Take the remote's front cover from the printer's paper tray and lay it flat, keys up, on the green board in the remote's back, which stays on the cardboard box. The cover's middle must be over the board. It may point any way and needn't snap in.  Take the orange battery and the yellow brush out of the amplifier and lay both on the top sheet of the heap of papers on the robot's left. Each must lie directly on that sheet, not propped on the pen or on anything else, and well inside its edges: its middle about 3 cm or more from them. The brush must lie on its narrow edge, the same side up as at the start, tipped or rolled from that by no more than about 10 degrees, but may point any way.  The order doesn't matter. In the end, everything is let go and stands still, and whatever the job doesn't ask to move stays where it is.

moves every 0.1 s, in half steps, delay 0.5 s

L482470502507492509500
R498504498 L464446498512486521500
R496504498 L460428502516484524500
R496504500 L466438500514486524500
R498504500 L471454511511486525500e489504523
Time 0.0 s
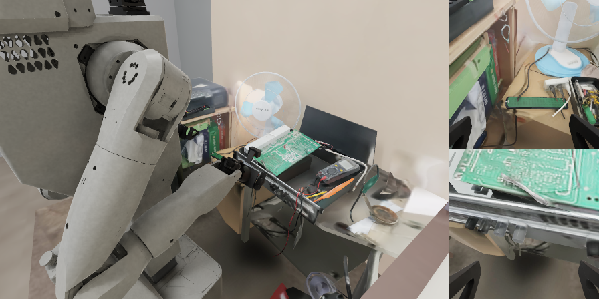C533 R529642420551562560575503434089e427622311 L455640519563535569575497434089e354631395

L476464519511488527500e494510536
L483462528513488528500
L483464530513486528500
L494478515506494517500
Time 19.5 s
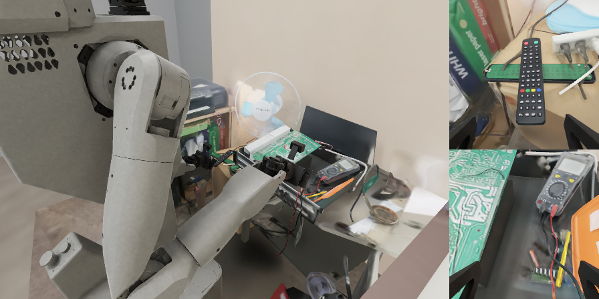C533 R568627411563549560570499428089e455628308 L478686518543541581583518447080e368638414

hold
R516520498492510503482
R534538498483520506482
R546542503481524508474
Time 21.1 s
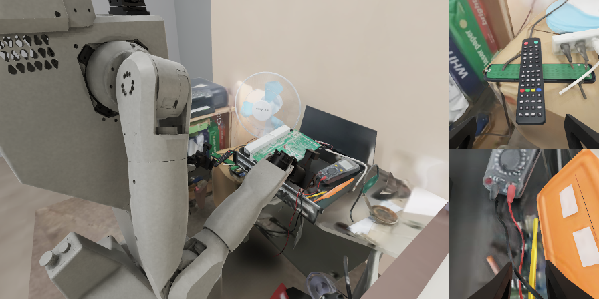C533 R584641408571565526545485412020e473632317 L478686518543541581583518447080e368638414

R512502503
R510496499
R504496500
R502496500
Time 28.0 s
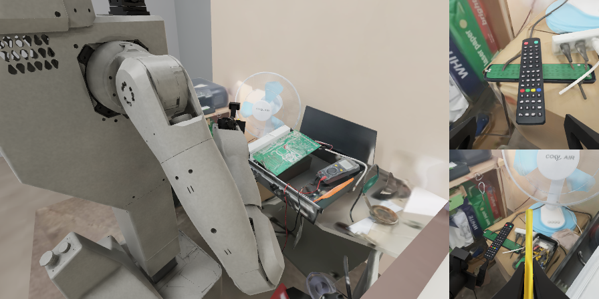C533 R510610470520543588598499478008e511622320 L478687518543541581583518447080e368638414

R438496529496484498500
R446496530496486498500
R438498531496486500500
R428500530496484502500e519500562
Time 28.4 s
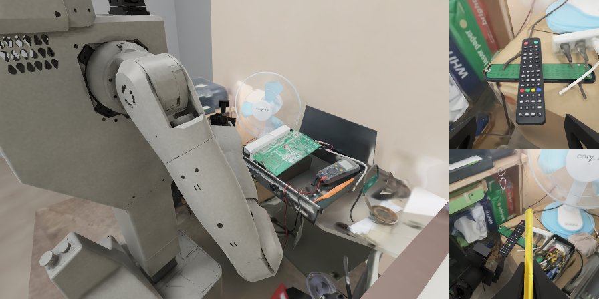C533 R496612475511546588599499489008e513623328 L478687518543541581583518447080e368638414

R428500530496484500500e529492566
R438498529494484497500
R444492532496488498500
R432494533496486502500e511498570
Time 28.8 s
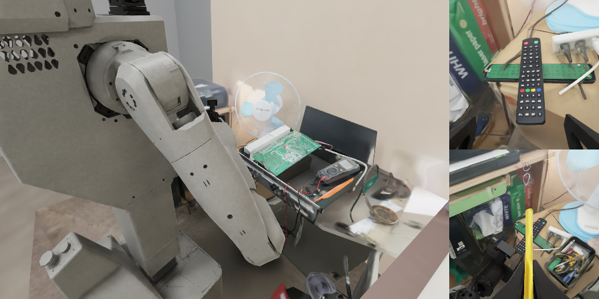C533 R484612480502550587600498499008e517624337 L478687518543541581583518447080e368638414

R421502528496482502500e518490572
R428500530496482500500
R446492538498488498500
R432496533496486500500e506490577
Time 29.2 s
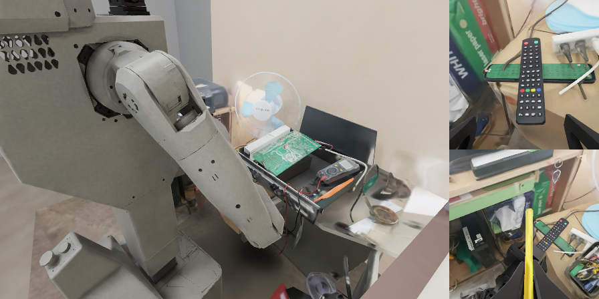C533 R472613486494553585600496509008e519624349 L478687518543541581583518447080e368638414

R421502528494484499500e511484582
R428498532494484497500
R447490542499488494500
R431494539496486496500e495482586
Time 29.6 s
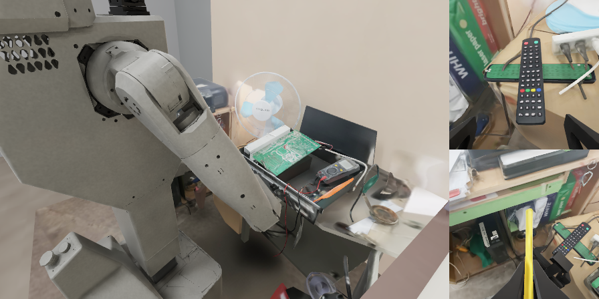C533 R456615491484557581598498521008e520624363 L478687518543541581583518447080e368638414

R426502534493486493500e504470595
R435498539495488491500
R444488550499490490500
R437496543497488492500e497456598
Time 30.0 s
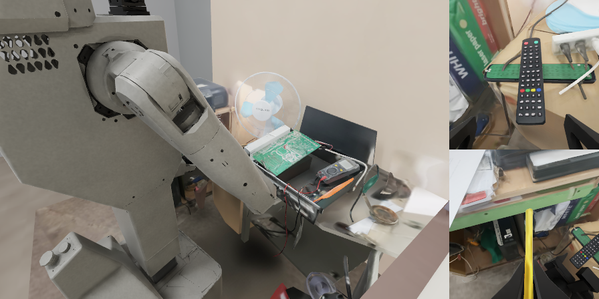C533 R444616496478560577596498529008e519622376 L478687518543541581583518447080e368638414

R430502537493486491500e497450598
R439492544497490490500
R438490550497490490500
R431498541495488491500e478446590
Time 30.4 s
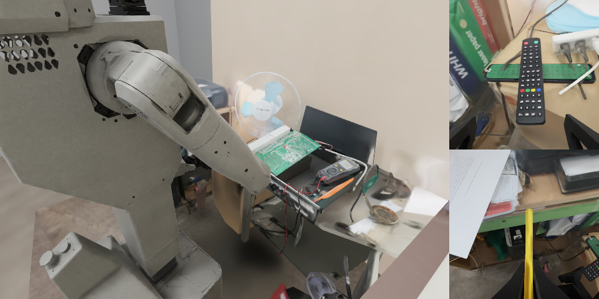C533 R429618503474566571592494539008e517616395 L478687518543541581583518447080e368638414

R430504535493486491500e478440590
R439492544497488490500
R443490544499490490500
R455496523498494496500e484448559
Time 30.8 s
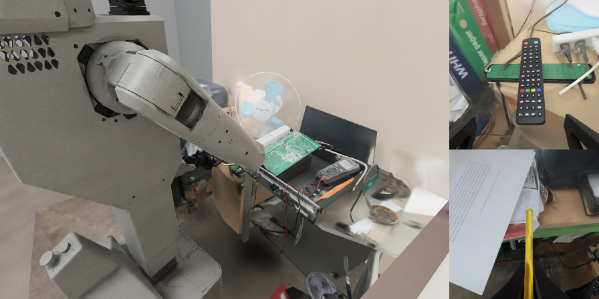C533 R417619511473571565588491546008e514608412 L478687518543541581583518447080e368638414

R460502514496494496500e492444553
R474498521499494494500
R479492530501496494500
R472496515498494498500e491450541
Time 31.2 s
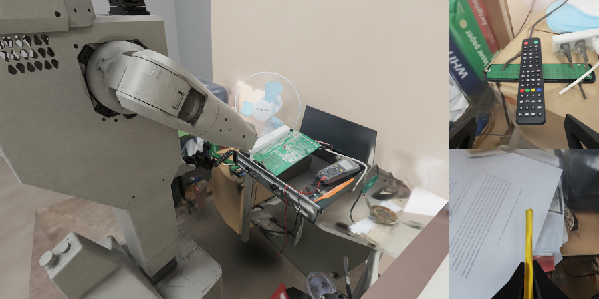C533 R405620518473574561584487552008e510599426 L478687518543541581583518447080e368638414

R473498509498494498500e499440542
R481498510498496496500
R488486519
R487494513500498498500e497452530
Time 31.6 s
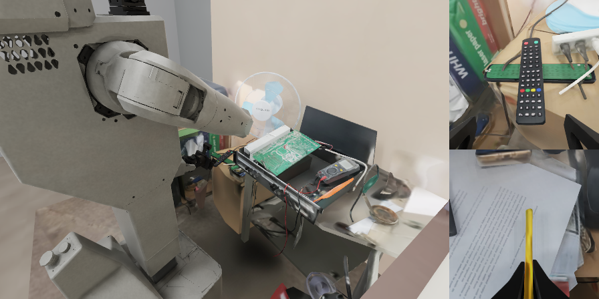C533 R401621522474576559582486555008e507590435 L478687518543541581583518447080e368638414

R483506504e499444532
R487500509498496496500e499446530
R494482517
R495492506
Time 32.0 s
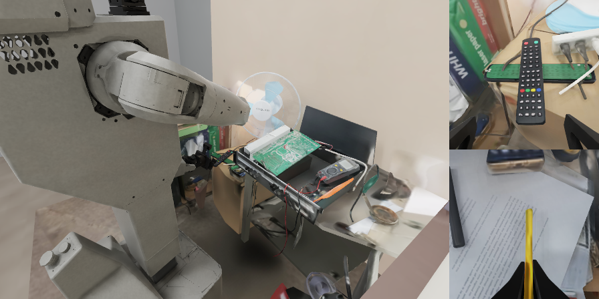C533 R397619524474577558581484557008e506583440 L478687518543541581583518447080e368638414

hold
R498506496
hold
hold
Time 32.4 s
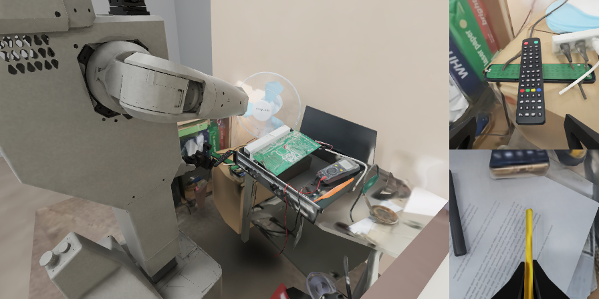C533 R395620525474578557579484558008e505577444 L478687518543541581583518447080e368638414

hold
R498506500
R498512500
R500516498
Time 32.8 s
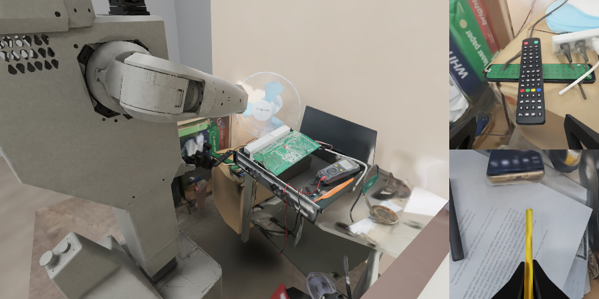C533 R395620525474578557580484558008e505576444 L478687518543541581583518447080e368638414

R500512500e504490504
R500512502e502488504
R502512502
R502510504
R500508502
R500510502
